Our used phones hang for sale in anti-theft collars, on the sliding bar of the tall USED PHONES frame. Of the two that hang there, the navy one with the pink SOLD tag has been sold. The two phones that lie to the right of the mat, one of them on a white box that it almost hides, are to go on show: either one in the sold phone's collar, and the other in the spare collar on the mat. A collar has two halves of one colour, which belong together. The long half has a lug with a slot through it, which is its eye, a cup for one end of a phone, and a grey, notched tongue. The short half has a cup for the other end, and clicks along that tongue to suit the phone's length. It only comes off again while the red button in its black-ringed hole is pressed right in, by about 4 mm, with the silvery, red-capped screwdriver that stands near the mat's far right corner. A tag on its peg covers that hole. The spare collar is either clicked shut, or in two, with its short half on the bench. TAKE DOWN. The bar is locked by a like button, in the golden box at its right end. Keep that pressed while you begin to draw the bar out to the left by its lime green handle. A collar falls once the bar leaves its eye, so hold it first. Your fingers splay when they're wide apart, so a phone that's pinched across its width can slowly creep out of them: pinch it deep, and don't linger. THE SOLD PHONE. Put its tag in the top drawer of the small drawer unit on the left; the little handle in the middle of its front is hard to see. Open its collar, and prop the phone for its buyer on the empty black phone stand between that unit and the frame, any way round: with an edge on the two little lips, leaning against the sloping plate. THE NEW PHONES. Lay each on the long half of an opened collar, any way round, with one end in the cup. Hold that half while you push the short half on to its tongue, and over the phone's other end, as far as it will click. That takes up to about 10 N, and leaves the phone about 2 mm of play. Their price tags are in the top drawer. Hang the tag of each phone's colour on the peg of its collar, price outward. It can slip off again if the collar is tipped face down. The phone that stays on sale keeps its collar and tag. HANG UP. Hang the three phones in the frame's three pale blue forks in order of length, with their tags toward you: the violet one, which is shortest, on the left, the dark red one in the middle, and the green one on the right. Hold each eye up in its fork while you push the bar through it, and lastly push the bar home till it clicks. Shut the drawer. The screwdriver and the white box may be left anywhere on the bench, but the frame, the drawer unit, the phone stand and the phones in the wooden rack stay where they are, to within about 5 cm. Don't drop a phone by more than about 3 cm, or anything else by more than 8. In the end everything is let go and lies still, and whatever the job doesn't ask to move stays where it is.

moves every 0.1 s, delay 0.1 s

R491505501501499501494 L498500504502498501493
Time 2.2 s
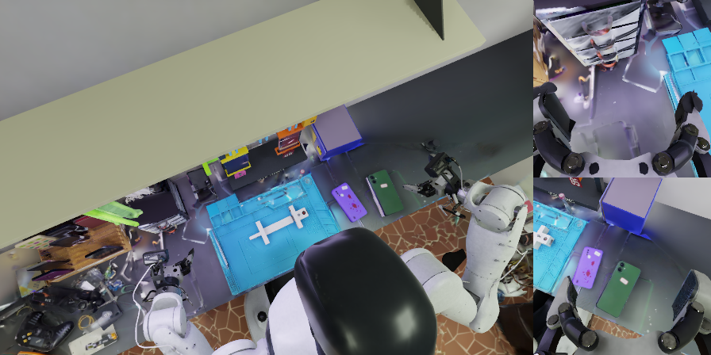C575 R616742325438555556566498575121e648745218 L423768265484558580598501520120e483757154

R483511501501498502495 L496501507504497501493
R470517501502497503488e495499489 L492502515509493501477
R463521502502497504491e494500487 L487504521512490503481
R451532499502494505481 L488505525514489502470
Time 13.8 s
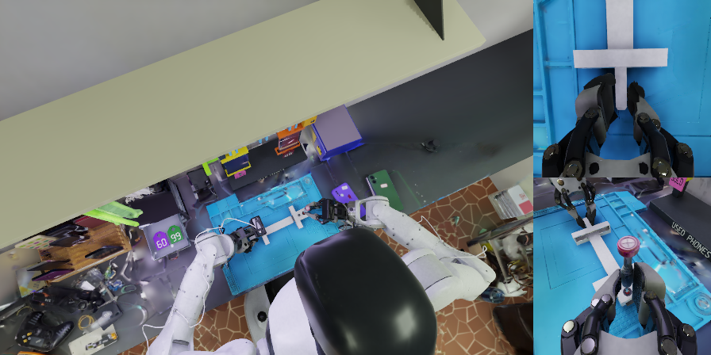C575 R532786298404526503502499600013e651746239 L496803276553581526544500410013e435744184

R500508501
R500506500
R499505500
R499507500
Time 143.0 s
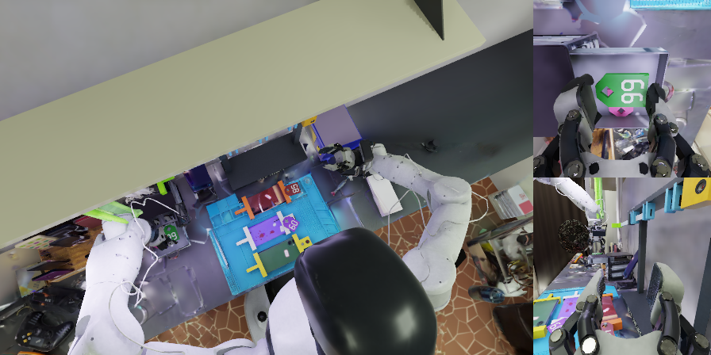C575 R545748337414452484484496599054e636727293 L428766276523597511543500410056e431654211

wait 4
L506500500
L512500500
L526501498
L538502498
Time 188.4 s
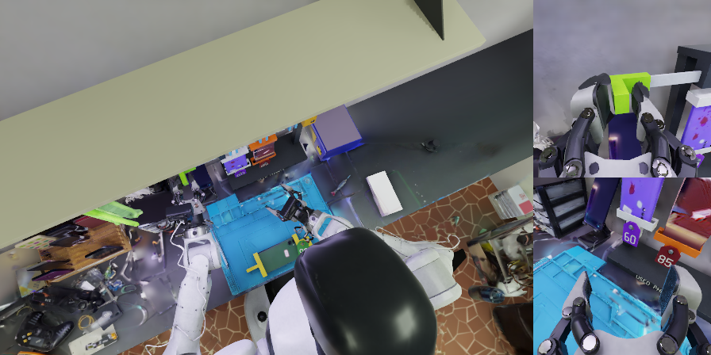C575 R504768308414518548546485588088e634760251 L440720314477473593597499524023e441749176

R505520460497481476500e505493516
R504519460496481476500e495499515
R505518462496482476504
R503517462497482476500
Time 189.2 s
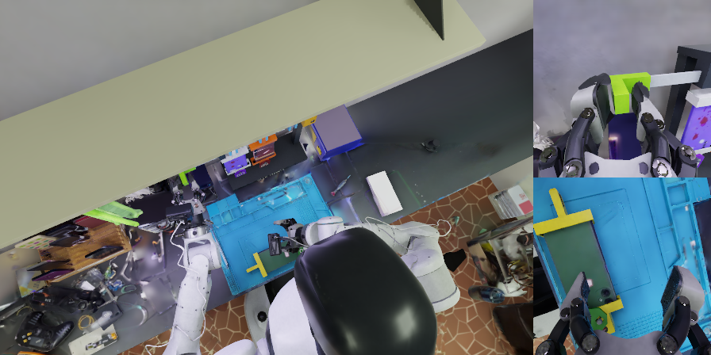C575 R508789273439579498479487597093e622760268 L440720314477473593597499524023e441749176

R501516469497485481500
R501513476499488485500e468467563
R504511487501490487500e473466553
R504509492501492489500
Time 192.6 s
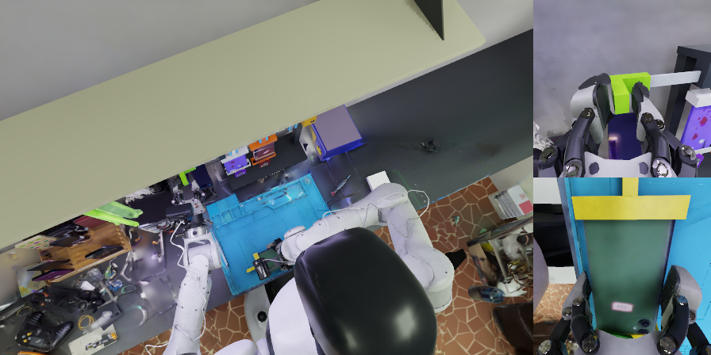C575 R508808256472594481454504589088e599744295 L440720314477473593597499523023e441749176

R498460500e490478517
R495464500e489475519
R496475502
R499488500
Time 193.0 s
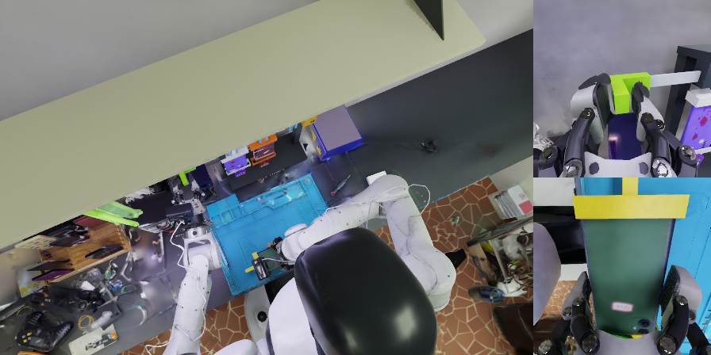C575 R508797256472594481454504589088e597739299 L440720314477473593597499523023e441749176

R498494499e497494504
R498497500e498495503
R499498500
hold
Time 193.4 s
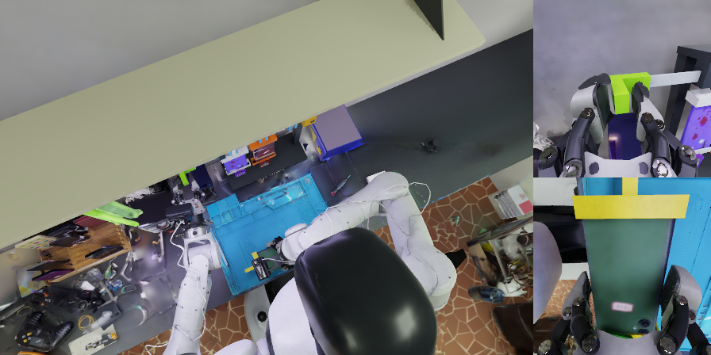C575 R508795256471594482454503589088e597737301 L440720314477473593597499523023e441749176

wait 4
R500497506501503504490
R501494513501505507490
R503492521502508511490e532488505
R503490525502511514490e540487502
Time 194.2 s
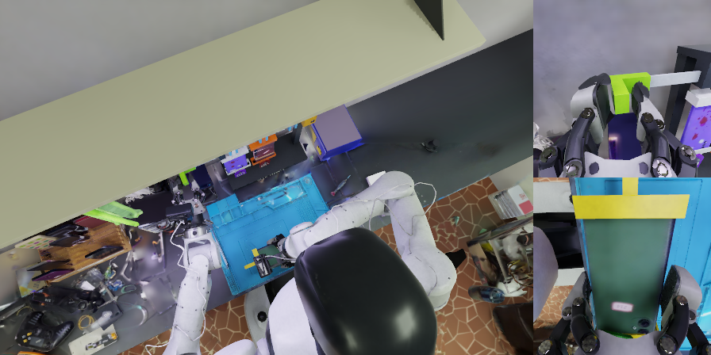C575 R507793260463591484458499591088e603736301 L440720314477473593597499523023e441749176

R507486535504514518490
R508483542504518523490
R509482544503519524490
R510483544503519524490
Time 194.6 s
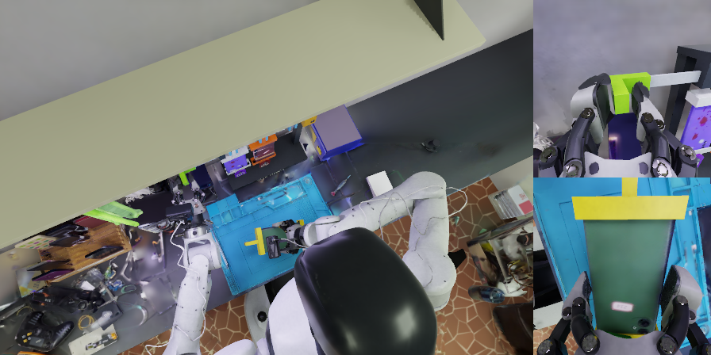C575 R508783278432573503486483598088e626731296 L440720314477473593597499523023e441749176

R510482545503519524490e549496470
R511484544503519524490e538498471
R510485544503520524490
R510486545503519523490
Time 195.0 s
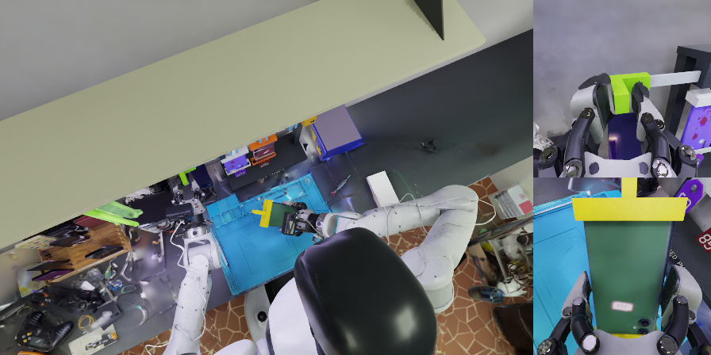C575 R510774296415546525517479596088e641730287 L440720314477473593597499523023e441749176

R510485545503519524490
R510485546504519524490
R509487544504519523490
R508486544505519522490e489533483
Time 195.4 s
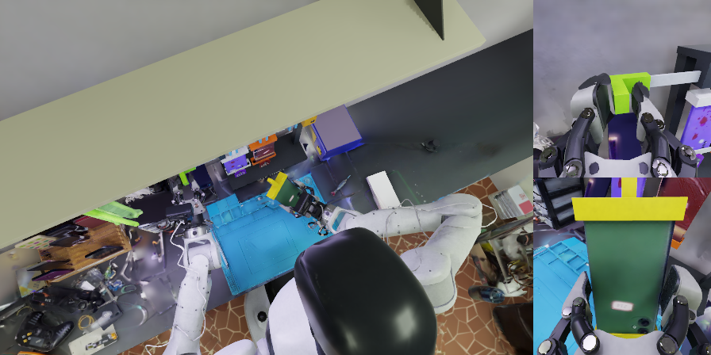C575 R515765316415512551549486586088e644734281 L440720314477473593597499523023e441749176

R508490545507520519490e483539480
R511494547508522517490
R511499546510522513490
R510500545512522510490
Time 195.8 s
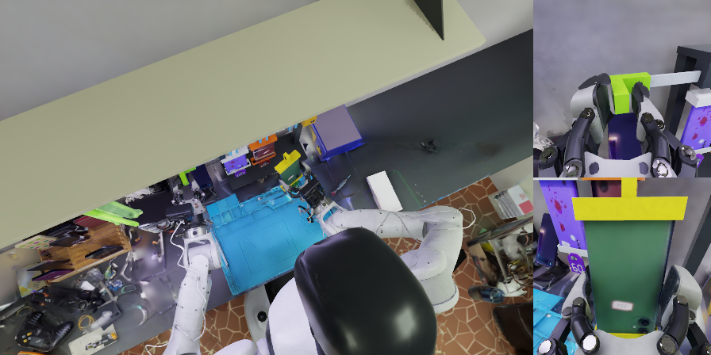C575 R520759335434483573575494566088e636747275 L440720314477473593597499523023e441749176

R507501540510518507490
R505502535507514506490e467527482
R499501533504509503490e471521486
R495504532501506502490
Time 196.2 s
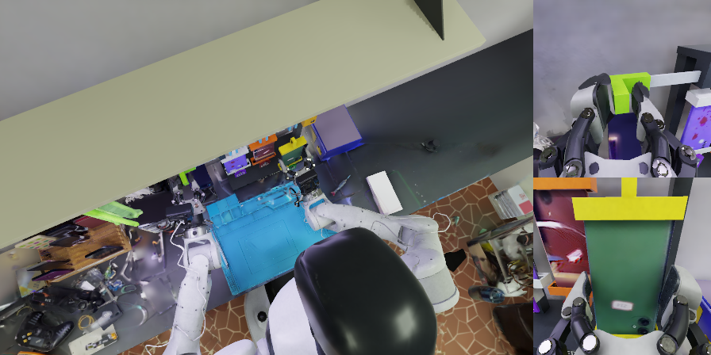C575 R523758350454467582588495547088e623758271 L440720314477473593597499523023e441749176

R493502525
R493498519
R497498510
R499498504
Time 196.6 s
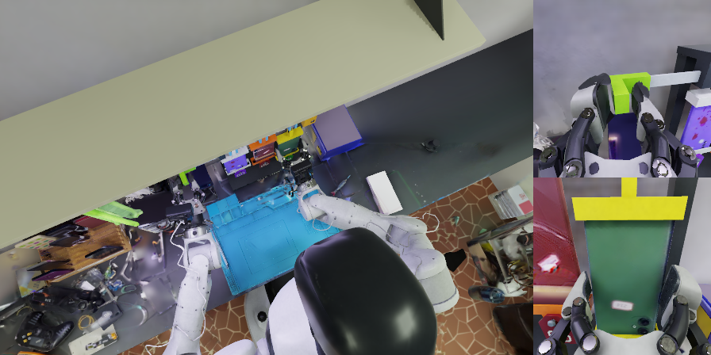C575 R521760359458466584590496544088e616761271 L440720314477473593597499523023e441749176

hold
R500498500
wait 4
R500497500
R500496500
R501495500
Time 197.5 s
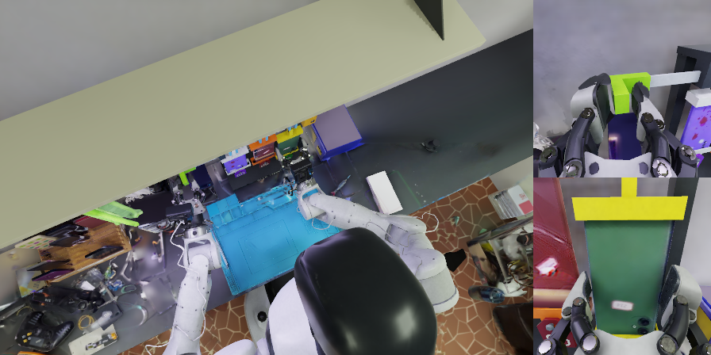C575 R520759359458466584590496544088e615761271 L440720314477473593597499523023e441749176

R501495500
R501497500e500503494
R500497500e499504492
R501499500
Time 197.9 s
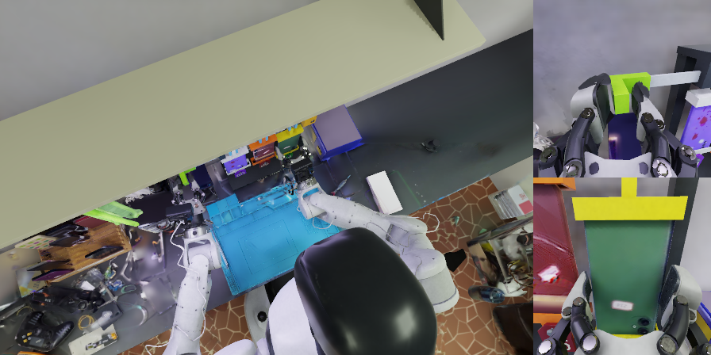C575 R521757359458465584590495544088e616761271 L440720314477473593597499523023e441749176

R500498499
R500497500
R500497500
R500496500e499503493
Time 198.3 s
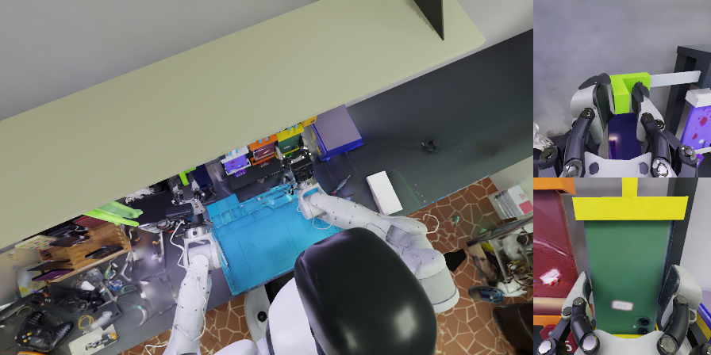C575 R521756359458466584590496544088e616762270 L440720314477473593597499523023e441749176

R500496500e499504492
R501498500
R501498499
R500497499
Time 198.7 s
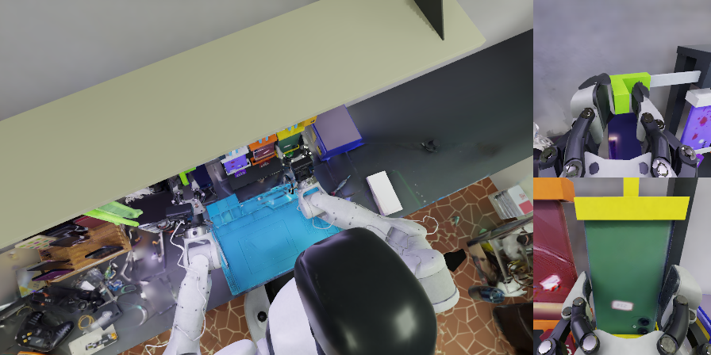C575 R521754359458465584590496544088e615762268 L440720314477473593597499523023e441749176

R501497500
R501497500e499504493
R500496500e498504491
R501498500
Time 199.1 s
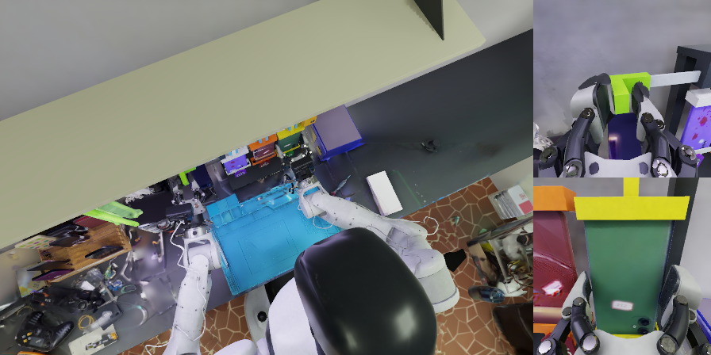C575 R521752359458465584590495544088e616763268 L440720314477473593597499523023e441749176

R500499499
R500497499
R501497500
R500497500e499503493
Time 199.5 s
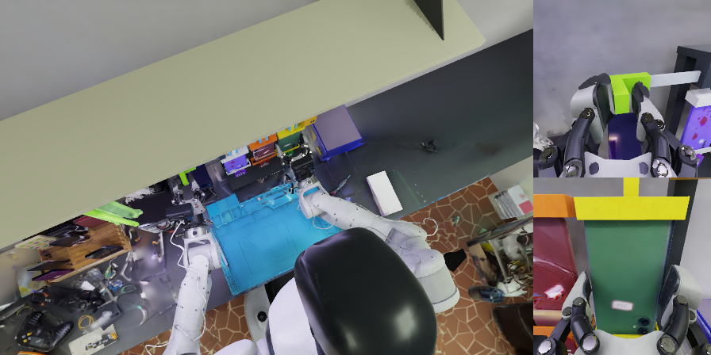C575 R521751359458465584590496544088e615763266 L440720314477473593597499523023e441749176

R500497500e497504492
hold
R501502499
R500502499
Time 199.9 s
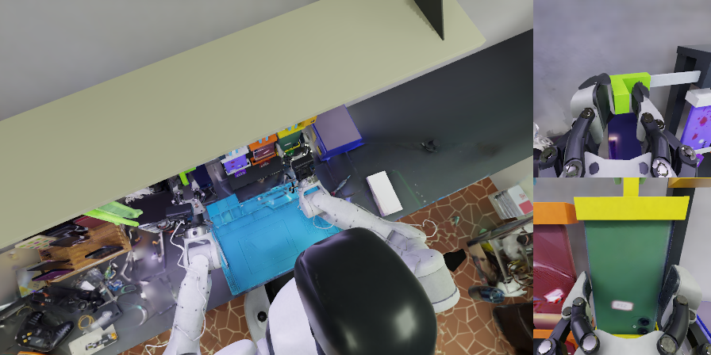C575 R521750359458465584590496543088e615764265 L440720314477473593597499523023e441749176

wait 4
L503500501
L505500502
L506500503
L506500503
L505500502
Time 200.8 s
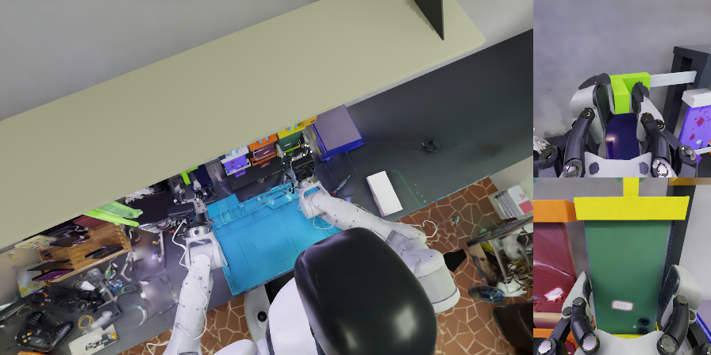C575 R521750359458466584590496543088e615764265 L442720314478472593597499523023e442749176

L503500501
L504500502
L506500503
L506500503
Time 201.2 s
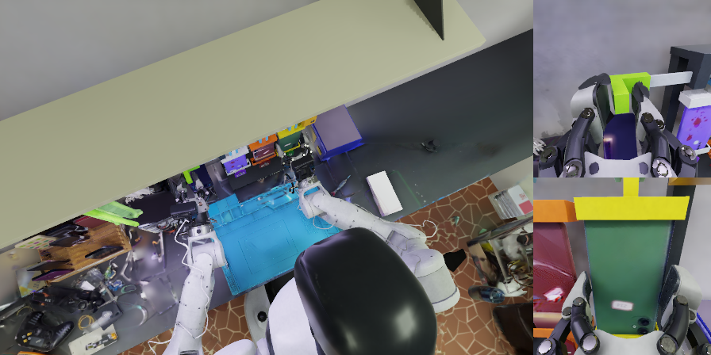C575 R521750359458466584590496543088e615764265 L443720315477472593597499523023e442750177

L503500501
L503500501
L505500502
L507500503
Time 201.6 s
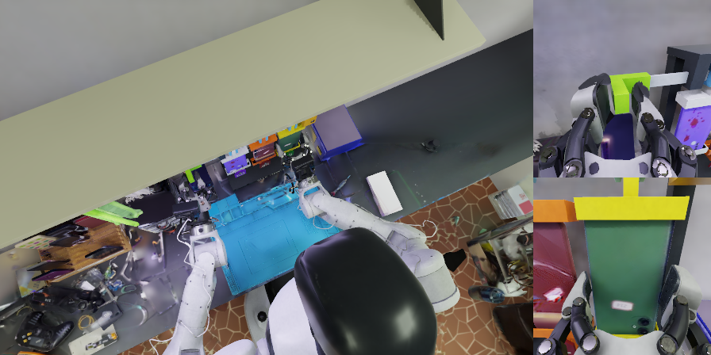C575 R521750359458466584590496543088e615764265 L445720316477472593597499523023e443750178

L505500502
L504500502
L505500502
L506500503
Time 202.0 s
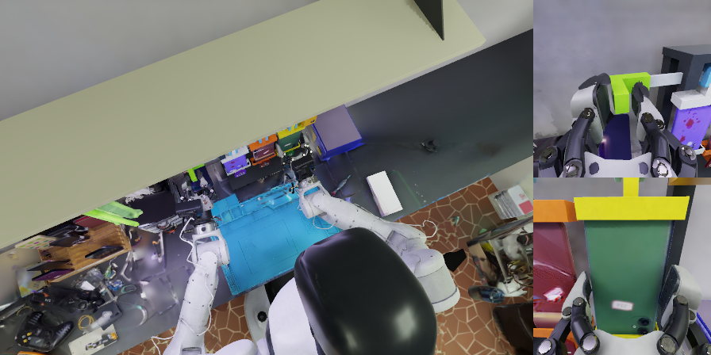C575 R521750359458466584590496543088e615764265 L447720316477472593597499523023e443751179

L504500502
L503500502
L504500502
L503500501e506504502
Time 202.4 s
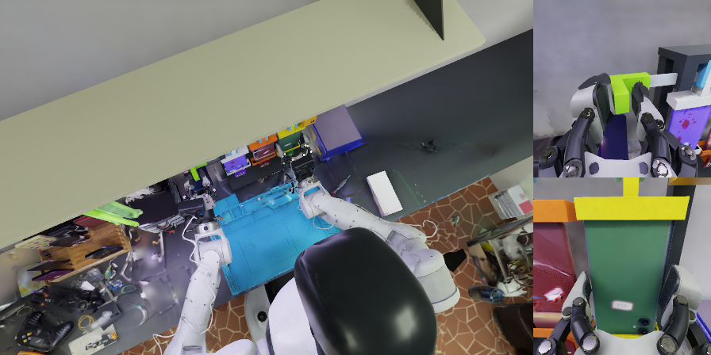C575 R521750359458466584590496543088e615764265 L448720317478472593597499523023e444752180

Le505504501
hold
hold
hold
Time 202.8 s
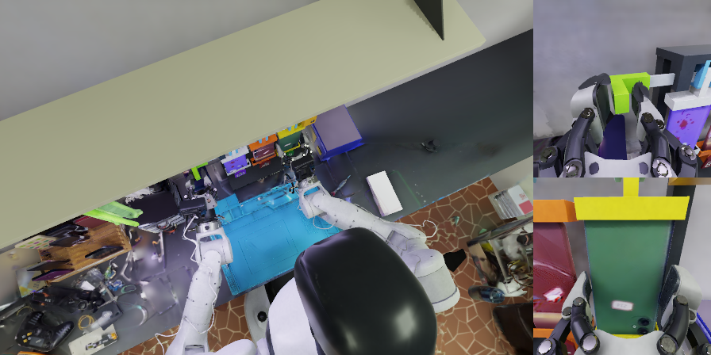C575 R521750359458466584590496543088e615764265 L449720317478472593597499523023e445753181

R500500500501499500514 L504500503
R500500500501499500505 L510500505500499499500
L513500506
R500502501 L514500507
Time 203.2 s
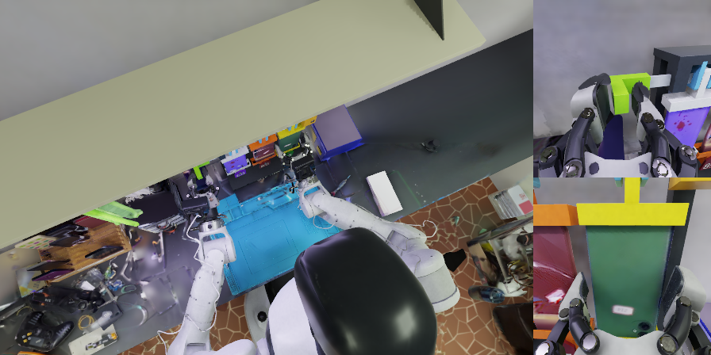C575 R521749359457464583590496544094e615764265 L451720318476473593597498524023e446753182

R502502496 L509501504
R504502491e503504487 L504501502
R510502477499499499500e512504477
R516503467
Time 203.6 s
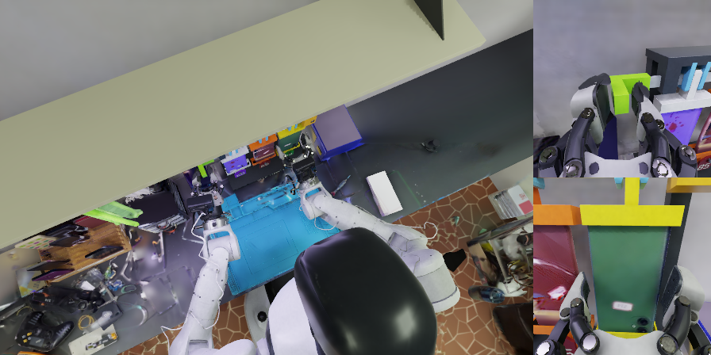C575 R522749356457464583590495544093e618764262 L454720320476473593597498524023e447754184

R523505461491495496492
R526506461485490492492
R526502464485489491476e557471484
R524502469485489491480e550468486
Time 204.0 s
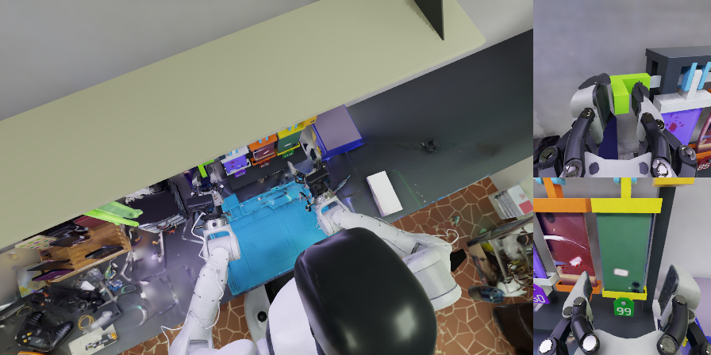C575 R532752341446484582584495554078e636757255 L454720320476473593597498524023e447754184

R518502479489493494482
R512500486494495496491
R505502493497497498495
R501500497
